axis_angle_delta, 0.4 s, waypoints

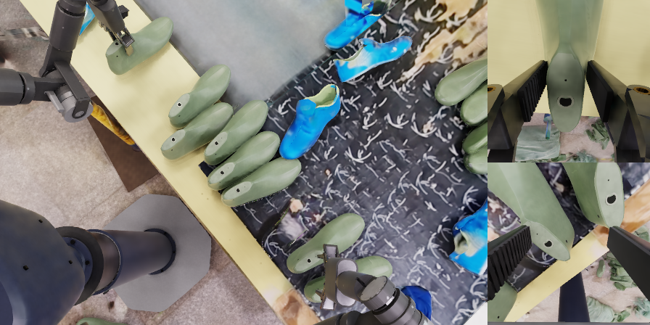R 453 -410 125, -5 3 -100, -71 -70 2, 75. L 450 417 83, -7 -7 -100, 16 -99 6, 40. Camera 366 -218 1060, 13 15 -98, 76 -64 0

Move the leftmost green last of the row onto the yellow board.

right position: 0.0 0.0 0.0
left position: -2.2 8.5 0.0; rotation: 0.30 -0.35 -0.88 6.6; gripper: 0.0
